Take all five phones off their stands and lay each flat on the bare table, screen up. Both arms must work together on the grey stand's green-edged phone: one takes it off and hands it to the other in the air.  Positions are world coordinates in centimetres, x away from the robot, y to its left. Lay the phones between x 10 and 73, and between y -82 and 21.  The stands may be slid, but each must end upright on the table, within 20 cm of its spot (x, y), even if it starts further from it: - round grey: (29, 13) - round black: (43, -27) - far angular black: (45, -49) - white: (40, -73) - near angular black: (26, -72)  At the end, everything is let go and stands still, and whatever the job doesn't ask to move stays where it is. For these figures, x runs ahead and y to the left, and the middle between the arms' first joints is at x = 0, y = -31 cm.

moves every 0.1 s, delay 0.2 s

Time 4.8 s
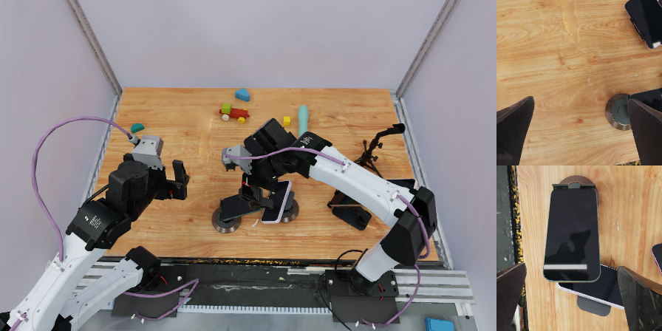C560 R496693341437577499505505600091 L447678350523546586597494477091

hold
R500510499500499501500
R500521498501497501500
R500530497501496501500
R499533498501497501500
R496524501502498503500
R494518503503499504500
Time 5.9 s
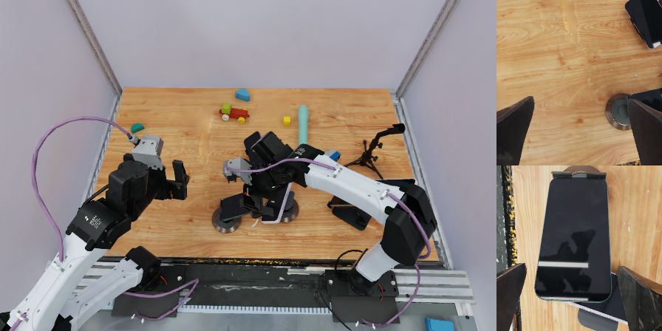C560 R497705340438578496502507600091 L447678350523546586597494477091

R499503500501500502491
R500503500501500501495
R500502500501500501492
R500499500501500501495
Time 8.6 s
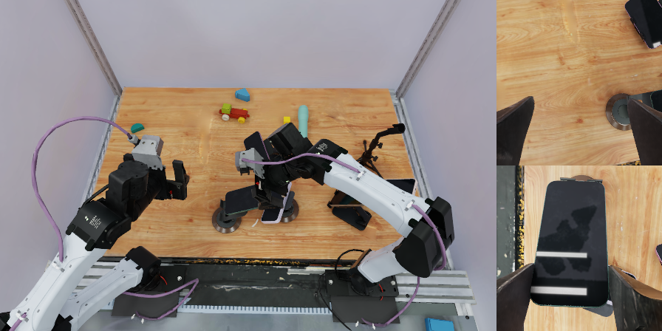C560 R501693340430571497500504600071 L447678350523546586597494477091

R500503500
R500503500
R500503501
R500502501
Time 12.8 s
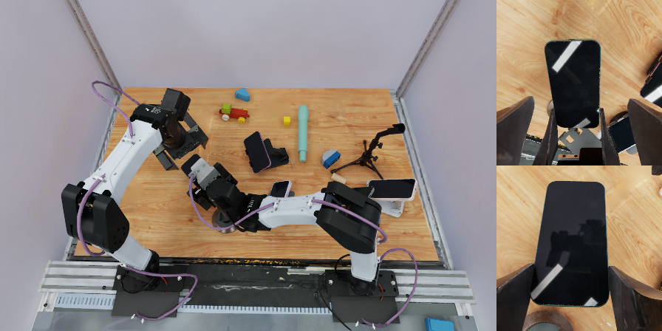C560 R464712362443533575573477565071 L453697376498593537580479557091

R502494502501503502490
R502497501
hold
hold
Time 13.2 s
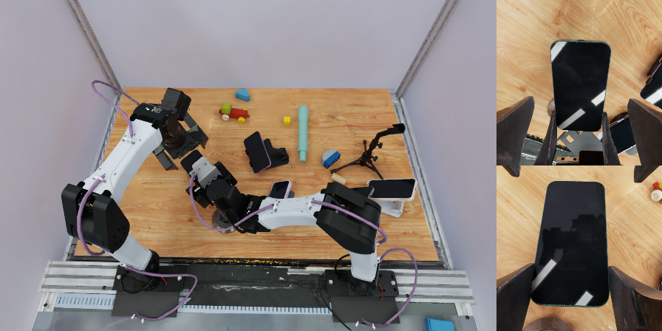C560 R464709363445528579577479561071 L453697376497593536579480558091

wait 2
L501508502
L501516503502501500500
L502524505
L502529505
L502523506503501500500
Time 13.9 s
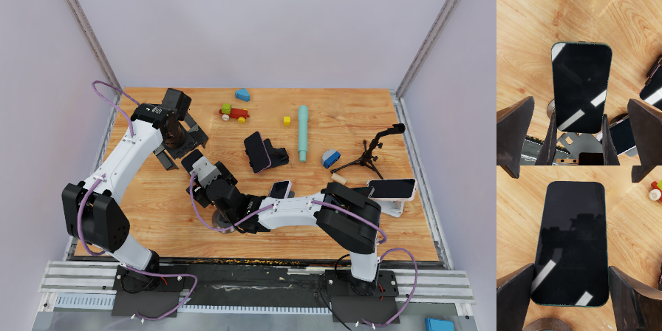C560 R464709363446528579577479560071 L453699377497593537579480558091

L503519507504501500500
L502517506503501500500
L502515506
R499498499 L501514505
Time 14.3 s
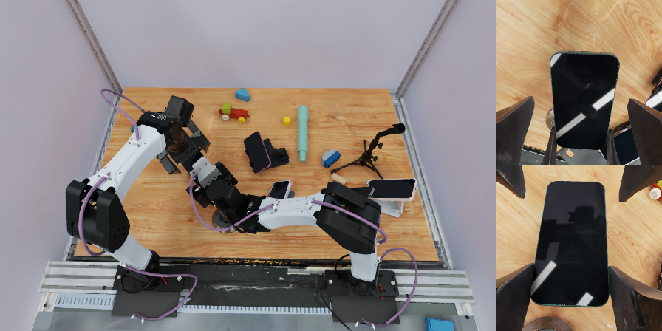C560 R464709363446529579577478560071 L453705377497593537579480557091

R499498499 L500516504
R499498500 L500517502
R499499500 L500516502
L499512502
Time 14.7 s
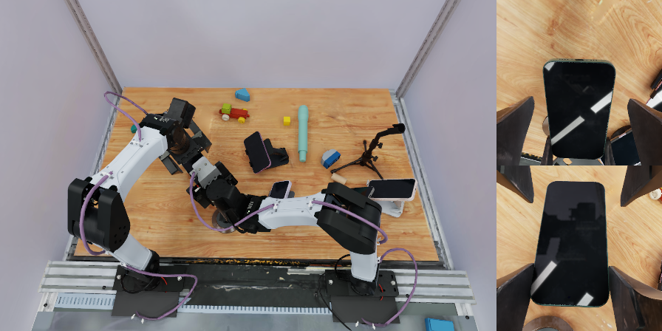C560 R464709363446529579576479561071 L454707379497592539579478557091

L499510501
L499509499500500500495
L498509498500500500495
L498509498499500501492
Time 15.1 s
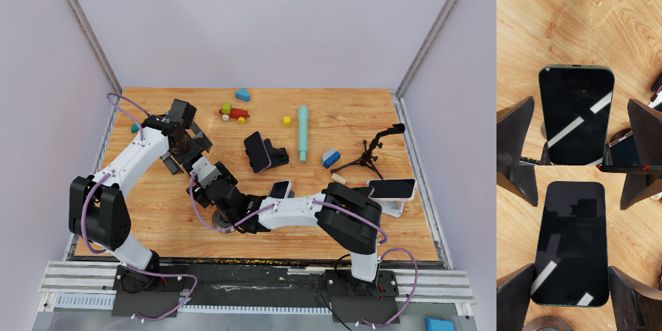C560 R464709363445529579576479561071 L454708380497592539579478557090

L498508498500500501495
L499505499500500500492
L499504499500500500495
L500500500500501500470
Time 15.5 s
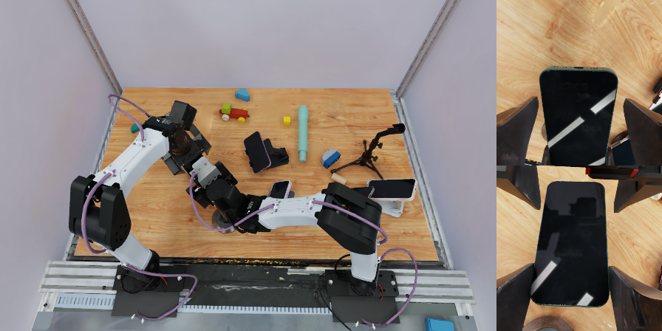C560 R464709363445529579576479561071 L454710379497592539579479557082

L500499501501501500473
L500498500500500500481
L500498500500500500481
L500498500500500500481
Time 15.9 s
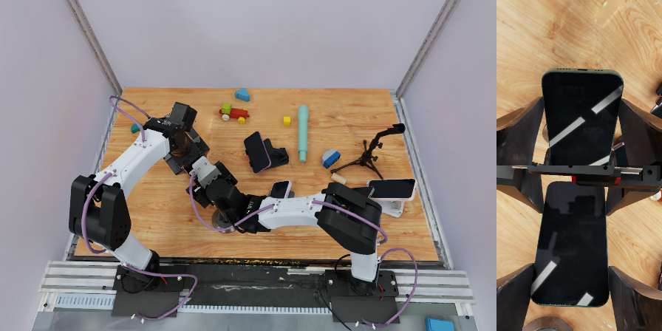C560 R464709363445529579577479561071 L454711379497592539579479557071

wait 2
R500501500500499500521
R500501500500499500521
R500501500500499500519
R501504500
R504501496
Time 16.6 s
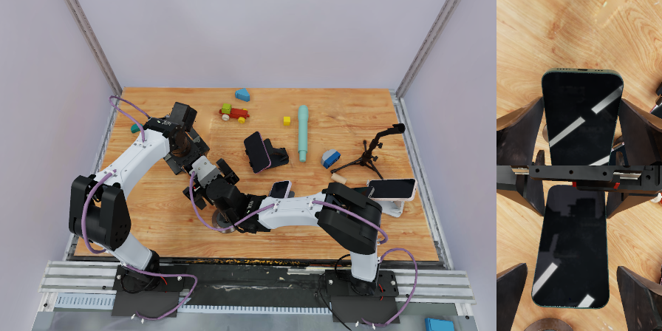C560 R463707363445527579577480561090 L454711379497592539579479557071

R506497492
R508489486
R511485481499501497500 L500498501
R513486479499501496500 L501498502
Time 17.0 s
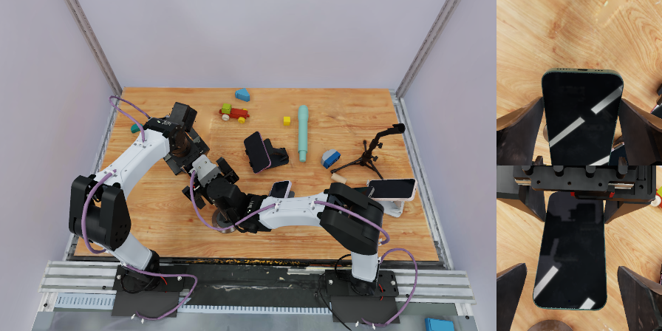C560 R463705363444526578577481561091 L454711379496592538580479557071

R516490480498502494500 L501498502
R524496490496506491500 L495502508500506501490
R532501499493509489500 L490506514500511502490
R540502509491512487500 L486511524498518503490
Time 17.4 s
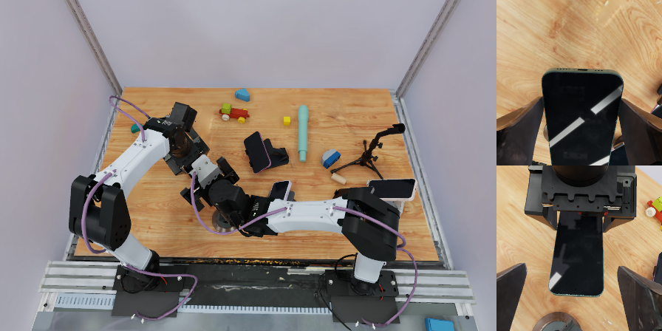C560 R464694356441522577576482563091 L454711379496592538580480557071

R546502515490514486500 L484514532498522503490
R551505521489516483500 L490514540498526503490
R556509526488518481500 L495513543499527502490
R557518527487519478500 L502512544500528502490
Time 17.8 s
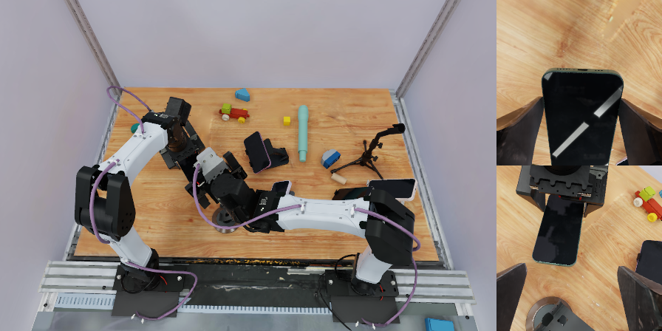C560 R471687357447529580579482559091 L449714385496594535587486547071

R557525526486520476500 L505512544500527503490
R555534527485521474500 L507512543500527503490
R552543528484521473500 L509512542500526504490
R547558528483522470500 L509514538499525504490
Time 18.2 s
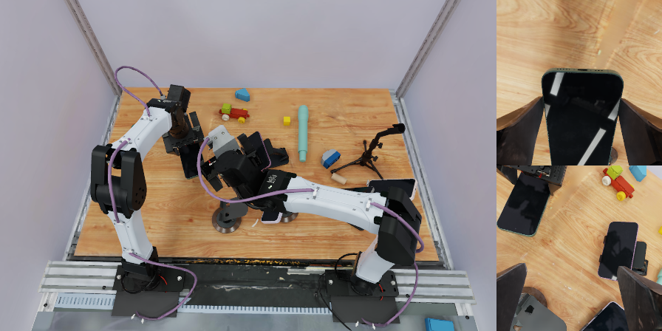C560 R483683365463541583585478548091 L448719399500594534596491526071

R546567526483522468500 L508516535498524505490
R542567522483521468500 L509519533497524505490
R540563520485521469500 L509521531497524505490
R535547512489517475500 L507516518497518503490
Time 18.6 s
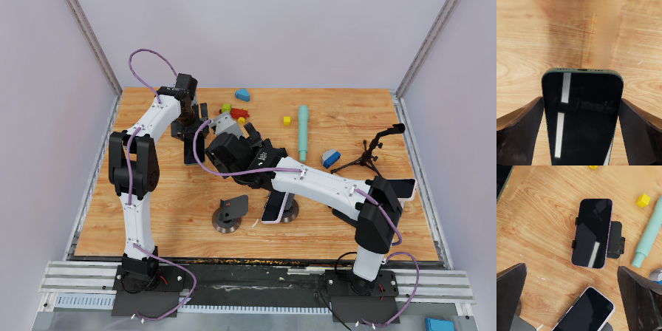C560 R491691375486556582588468537091 L451722413502594535600496504071

R530544505490515476500 L506519511497515502490
R526541499491514477500 L505519506497513501490
R521538499492514478500 L506519510499512501490
R521539496493512478500 L506521508499509500490
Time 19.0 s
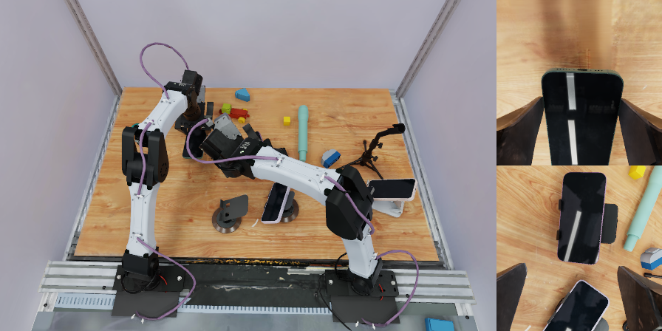C560 R495702379505565576586458530091 L452728421502594534599502489071

R523536492494510479500 L506520504499507499490
R522529491495508481500 L507516504500505498490
R520522493497507483500 L507513505501504498490
R517519493497505485500 L507513503501503497490
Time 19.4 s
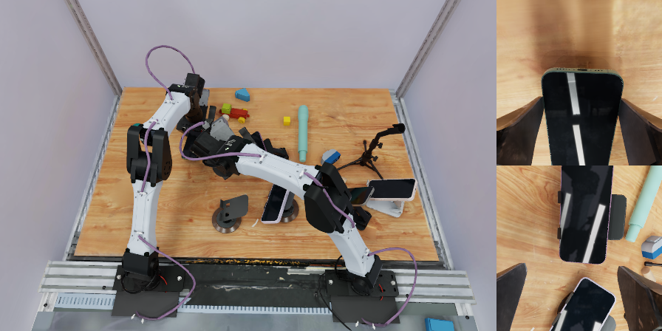C560 R495710380518568571584451525091 L452734423502595531598504482071

R517518493498504486500 L507515501500503497490
R517517493498503486500 L506516499500503498490
R517515495498503487500 L506519498499503498490
R517515495498503487500 L505518497498502498490
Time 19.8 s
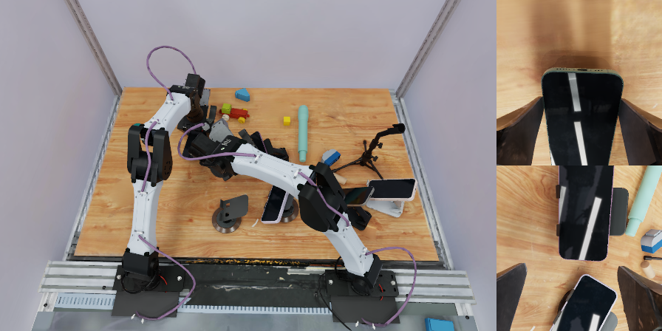C560 R496711380522568570583449523091 L452735424503594533598504482071

R516515496498502487500 L506514497498502498490
R516516496498502487500 L506512497499502498490
R515515496498502489500 L505510497499502498490
R512509496499501492500 L505510497499502498490
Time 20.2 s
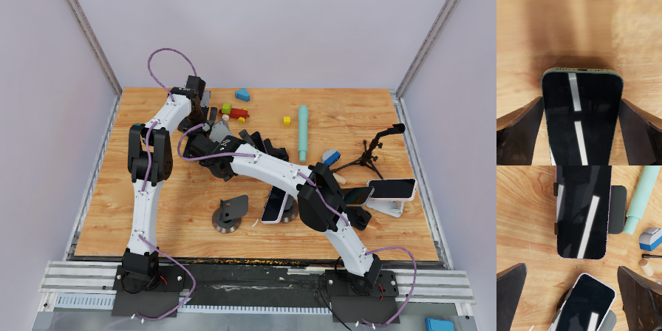C560 R497712379525568570582447522091 L452737425503594533598504481071

R508502497500501496500 L505509496498502498490
R505500498 L505508496498502498490
R503500498 L505505497
R501500498 L503504498
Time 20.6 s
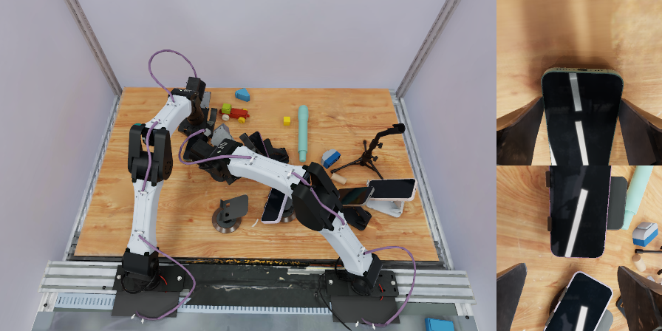C560 R499715379531566568578441522091 L452738424503594533598503481071

L502503499500501499522
R499498500 L501502499500501500522
R499497500 L501502499500500500520
R499497500 L500502497
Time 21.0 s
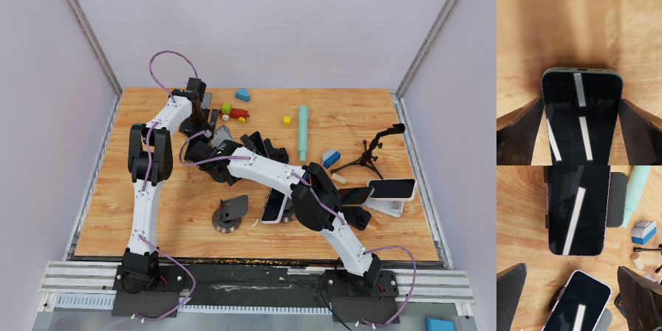C560 R500716378532566568577440522091 L453739424505594533598502480081

R499497500 L500502497
R499498500 L500502497
R499498500 L500502497
R500498500 L500502497
R499498500 L500502497
R499497500 L500502497
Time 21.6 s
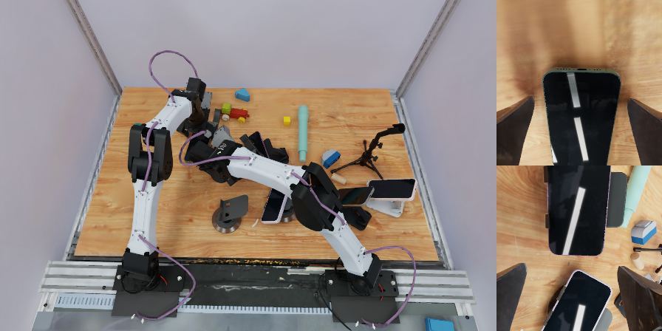C560 R500716378532566568577440522091 L453739425505594533598502479091

R499496501 L500502497
R499497501 L500502497
R499497501 L500502497
R499498501 L500502497
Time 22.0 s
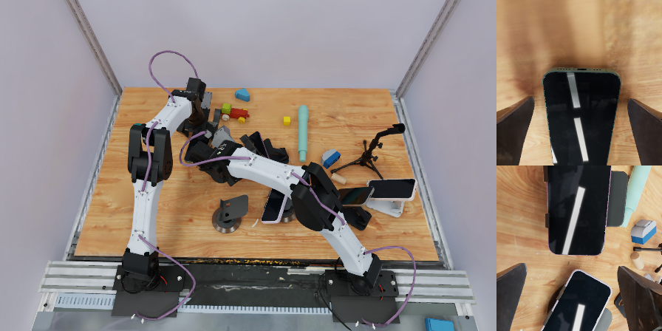C560 R500716378532566568577440522091 L453739425505594534598502479091

L500502497
L500502497
L499502497
L500502497
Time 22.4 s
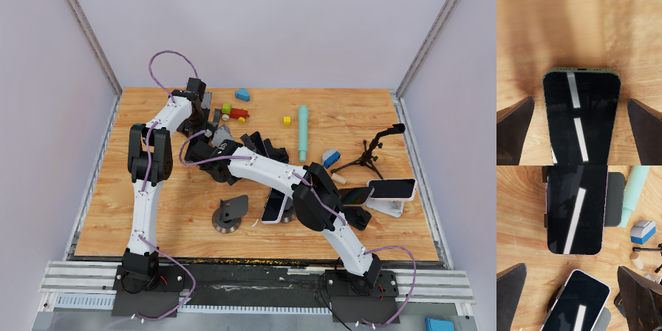C560 R500715378531566568577441522091 L453739425505594534598502479091

L500502497
L500502497
R505508506 L500492497
R511515512500499501500 L500481497
R514522516 L499468493499502499500
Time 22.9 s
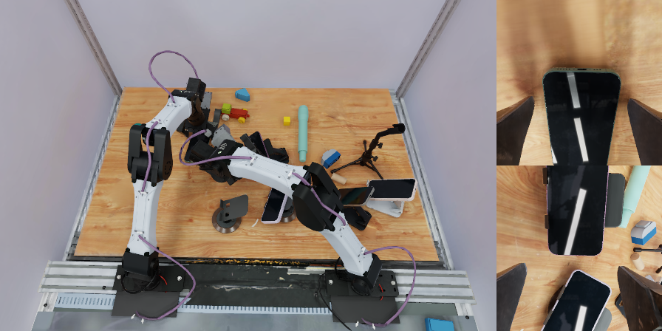C560 R500715378531566569578441521091 L453739425505594534598502479091

R516523520 L497455492501504497500
R511518522 L491448489507509492500
R507514518 L486440486512513487500
R501507512 L483441480517517484500
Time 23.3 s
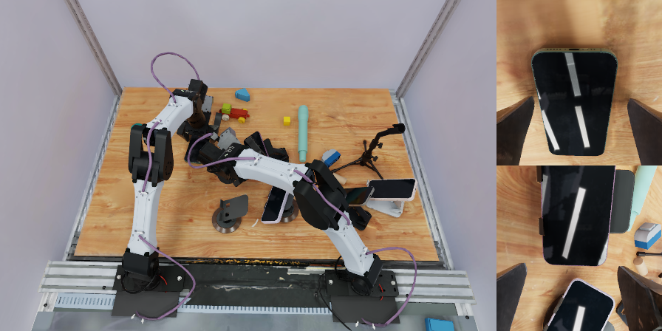C560 R505722381532566568577440522091 L454739419505596526597501477091

R499502507 L480445487522519481500
R499500505500499501494 L482455490525520480500
R501500503500499501494 L487463490525522480500
R502500503500500500490 L492466488526522480500
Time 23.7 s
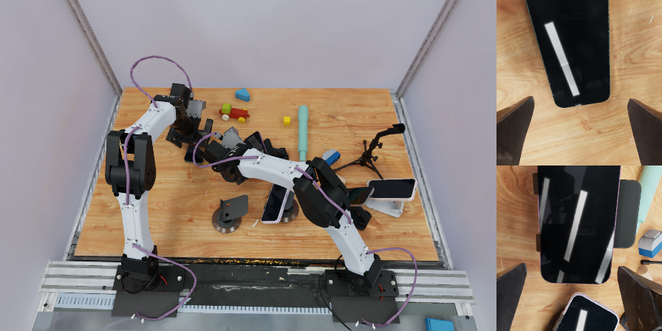C560 R506724384530566569578441522090 L449729404521594525593489465091

R502500502499500500494 L495464488527522481500
R502500502499500500491 L497462486529522482500
R502500502500500500495 L498461486529521482500
R501500502500500500471 L500462484529521483500
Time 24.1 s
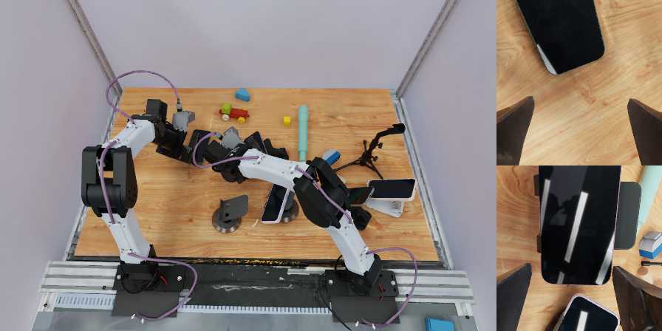C560 R505725384529566569578442522080 L444727391542586529583477449091

R500499501500500500474 L501463482529520483500
R499500500500500501481 L503464479529520484500
R499500499500500500481 L504465477528519484500
R499500499500500500481 L506465476528519484500
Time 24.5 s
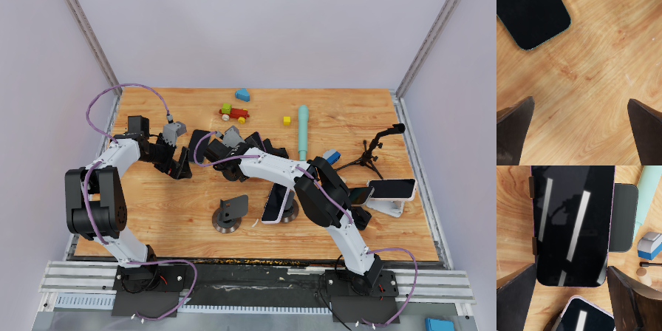C560 R506724384530566569578441522070 L443723379559574532569473433091

L508466474528519485500
R502497500 L512468471526518485500
R505495501 L515469468525518486500
R509491502 L519470468524518487500
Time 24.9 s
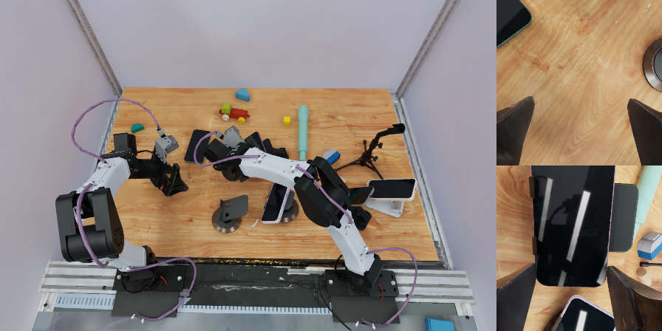C560 R506724384530566569578441522070 L444719367573559534555477420091

R513488503 L522471468523518487500
R517484505 L527474470520518489500
R520480507 L530476472518519490500
R517475507502501501490 L535478476516520493500
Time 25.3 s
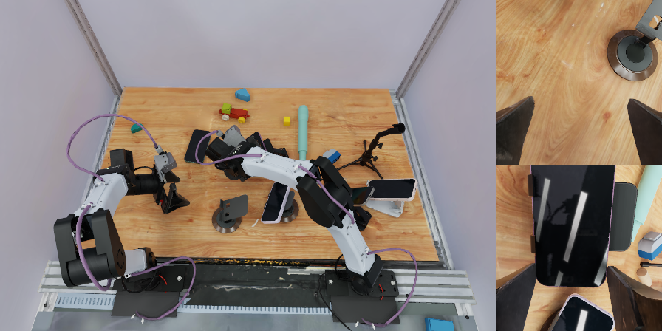C560 R507724384528568568579443524070 L449716355584547529539486409091

R513473506501501503490 L537480480513520495500
R508476503 L528482488510515496500
R505478501500500503490 L523483495509512496500
R503479500500500503490 L519484499507509497500
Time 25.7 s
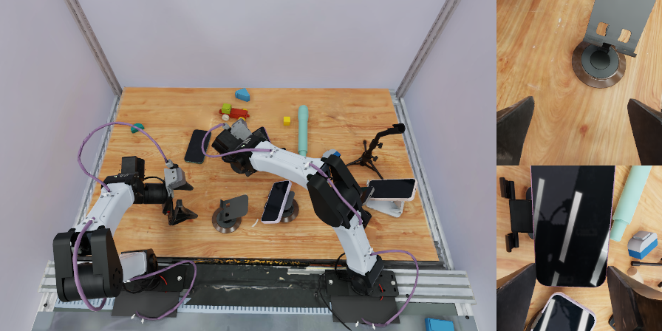C560 R511718386527568568580445523070 L459714345590542515519494402091

R501479501500500503490 L519484501507509497500
R500476503501500504490 L518485502506508498500
R500477504502500503490 L511485506506504498500
R501481504502500502490 L509485509506503498500
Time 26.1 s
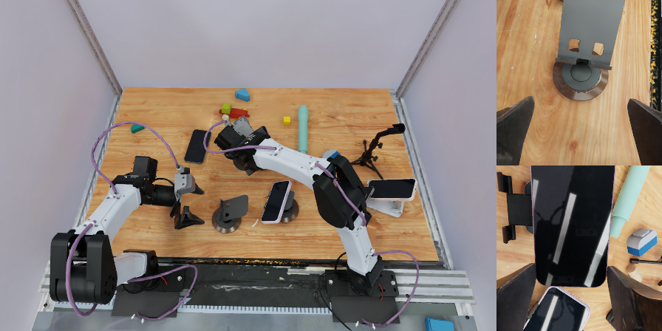C560 R512716385525571566582448525070 L465714340591542504506495400091

R502485503 L508485511506502498500
R502487504 L509485510507502499500
R502487504 L509485511507502499500
R502487505503501500490 L509485511507502499500
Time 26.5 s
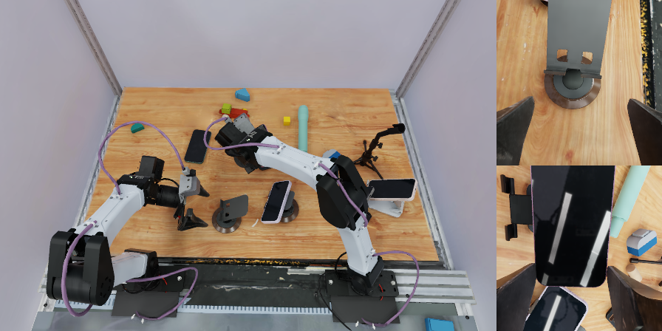C560 R511714385523572565583450526070 L468714338591542498500495400091

R502488505503501500490 L506485513507501499500
R501490504503501500490 L504484514507500498500
R502494502 L502484515507499498500
R502497501 L502484516506498498500
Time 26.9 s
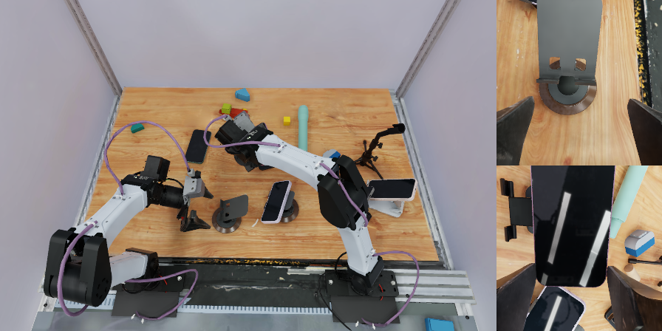C560 R511712385522572566583451526070 L470714337590543495497496400091

R502499501 L502484516506499498500
R502500501 L502483516507499497500
L501485514506499497500
L501490509504499498500
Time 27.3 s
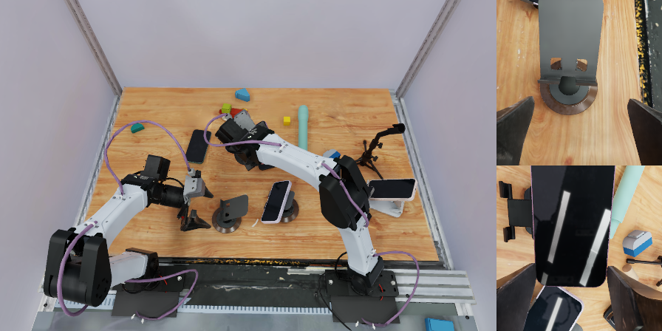C560 R511711386522571567583451525070 L471713338590543496497497400091

L501494504
L500496502
L500497501
R499502500 L500498500
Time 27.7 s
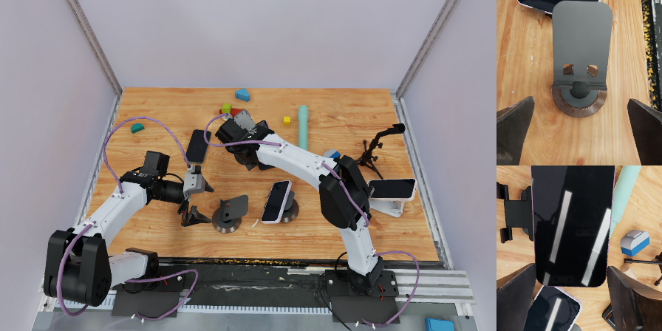C560 R512710386523570567583450524070 L471711340591542498497501400091

R499502500
hold
hold
hold
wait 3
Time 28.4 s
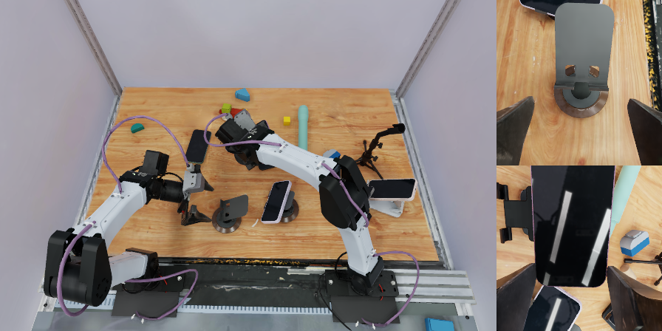C560 R512710386523570567583450524070 L471710341591542498497501400091

hold
R505493501500500502490 L506506500
R510485502500501505490 L513512500
R518474503500501507490 L519518500
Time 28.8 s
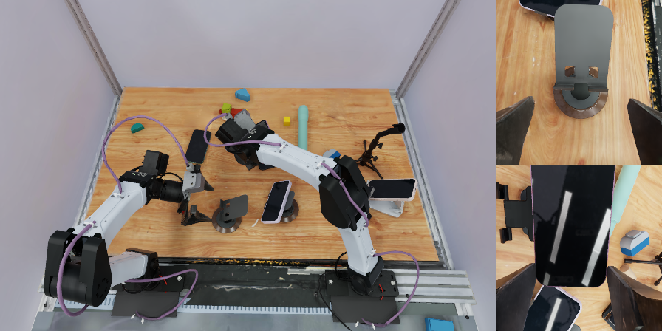C560 R512710386523570567583450524070 L471710341591541498497501400091

R524466504499501510490 L523525498
R530464503498501512490 L521524502
R532469502496500512490 L519524507501497502500
R534482503494500511490 L515521509501496503500
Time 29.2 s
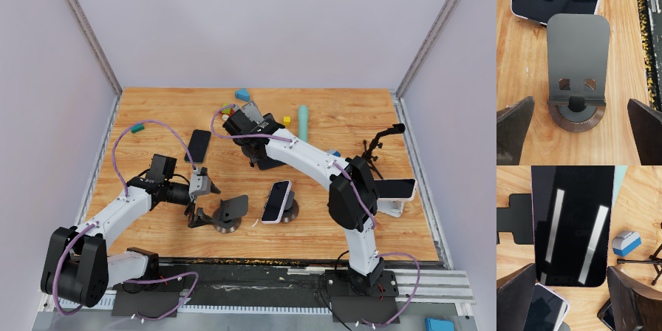C560 R517702389521569569587454520070 L477713339592539495495500400091

R534492506492500510490 L512520508502496503500
R533504510492500509490 L507515507502496503500
R531511513492499510490 L502513506502496503500
R528517515493499510490 L499512505501496504494
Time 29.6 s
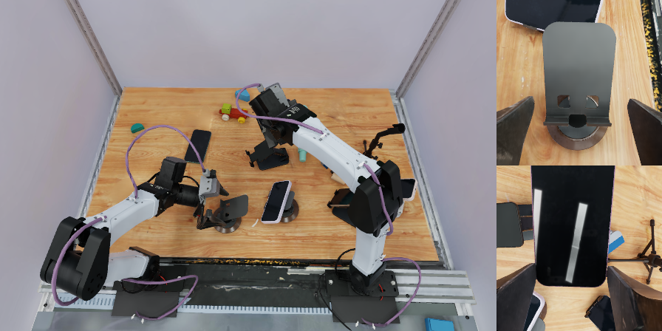C560 R530693392518571568592463514070 L482717340592538495494500400091

R523517519495499512490 L498512502500497504494
R519516524498499513490 L498513501500497504490
R517516526499499513490 L498513501500497504494
R517518527499499513490 L498512500500498504491
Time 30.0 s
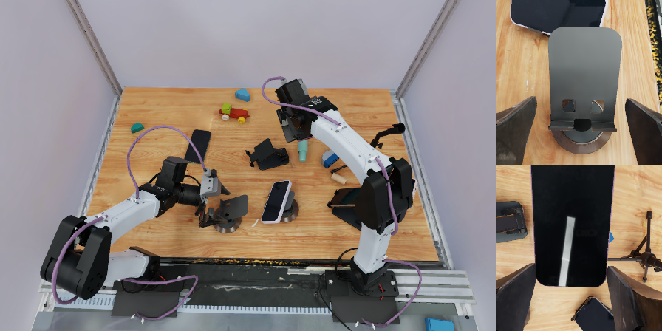C560 R543697397518577562594469511070 L483716341593538497496502400085

R517521528499499512490 L499508500500499503494
R516527529499498512490 L500503501500499502472
R516533530498498511490 L500501500500500501475
R515537530497498511490 L500500500500500500483
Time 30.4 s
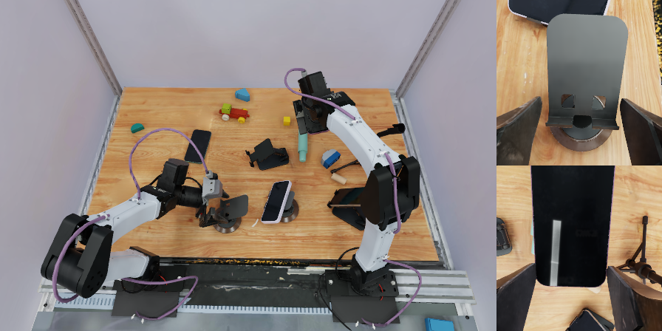C560 R554698403515577562597477505070 L482719341591541498498501400072

R515537531498498512490 L500500500500500500484
R515535531499498512490 L500500500500500500484
R515532532500498513490 L500500500500500500484
R513533532501498512490 L497498501
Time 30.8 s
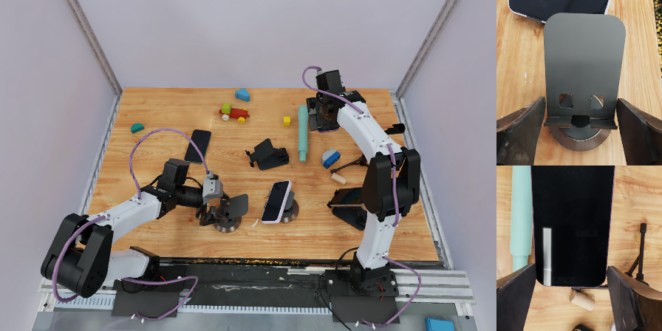C560 R563707410514580559598483501070 L482720341591541499498501400068

R511534532501497513490 L495496502500499500490
R506535532502497513490 L488496505500497500490
R503536531503496513490 L482496507500495500490
R497538526504496512490 L472496511500492500490
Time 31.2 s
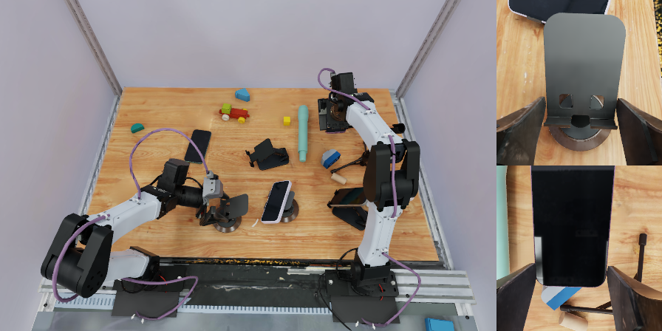C560 R573717415511583555599489497070 L482720341591541499498501400068

R492540522504495511490 L467497512500491500490
R488539516504494510490 L462497513500490500490
R487541511503494509490 L460496513500490499490
R488537508502495507490 L458497514500489500490
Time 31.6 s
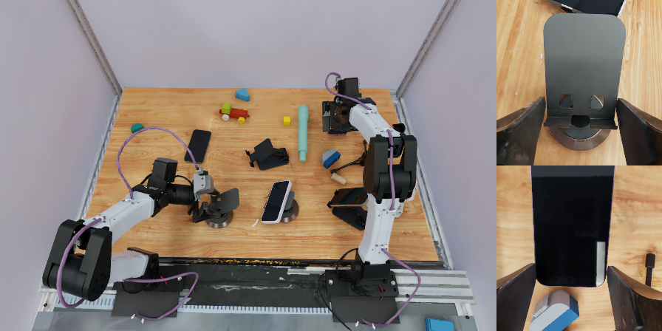C560 R576727420507583556600495495070 L474720346591541508508501400068

R490531508502495507490 L457497513500489500490
R491521509503496506490 L458496513500489500490
R491514508503496506490 L458496513500490500490
R491511506502496506490 L458497513500490500490
